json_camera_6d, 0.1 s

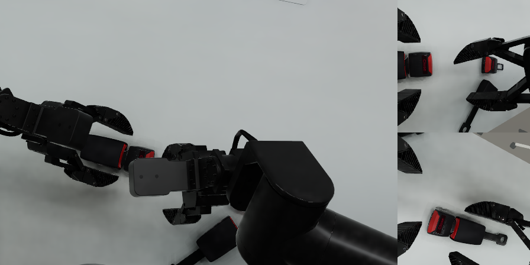R -49 90 895, -43 17 89, -7 -99 16, 72. L -134 36 906, 61 30 73, -29 94 -15, 71. Camera 970, 0 -16 -99
{"right": {"position": [-0.049, 0.090, 0.895], "rotation": [-0.900, -0.008, -0.436, -0.068, -0.985, 0.158], "gripper": 0.072}, "left": {"position": [-0.134, 0.036, 0.906], "rotation": [0.733, 0.122, -0.669, -0.292, 0.945, -0.149], "gripper": 0.071}}

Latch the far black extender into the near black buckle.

{"right": {"position": [-0.025, 0.112, 0.891], "rotation": [-0.908, 0.130, -0.399, -0.206, -0.966, 0.155], "gripper": 0.080}, "left": {"position": [-0.110, 0.043, 0.902], "rotation": [0.679, 0.106, -0.727, -0.309, 0.939, -0.152], "gripper": 0.072}}
